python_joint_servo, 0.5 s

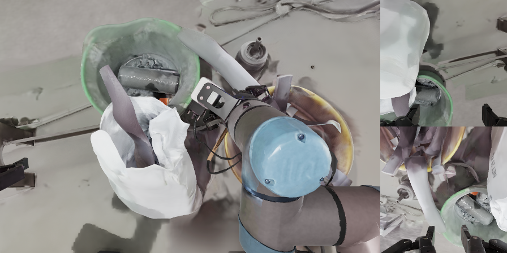R joints 93 -98 99 -123 -84 -28, 548 -112 619, 54 13 -83, -49 85 -19, 41. L joints 72 -125 112 -102 -80 -15, 376 371 615, 46 3 -89, -2 100 3, 88. Camera 355 -53 1120, 24 4 -97, 7 -100 -3
right.servo_j([1.625, -1.717, 1.722, -2.147, -1.474, -0.483])
right.gripper.move(0.041)
left.servo_j([1.262, -2.186, 1.951, -1.777, -1.404, -0.268])
left.gripper.move(0.088)

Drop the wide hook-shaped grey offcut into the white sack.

right.servo_j([1.333, -1.706, 1.860, -2.076, -1.537, -0.776])
